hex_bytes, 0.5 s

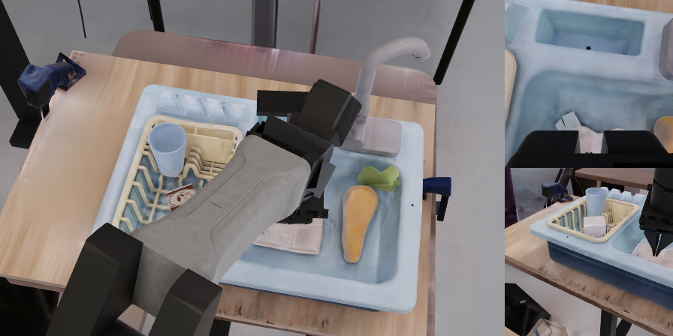R 46 738 371, 0 91 42, 100 1 -4, 1. Camera 786, 0 85 52, 100 0 0

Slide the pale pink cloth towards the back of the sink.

8B583B8567FB7F0800F92
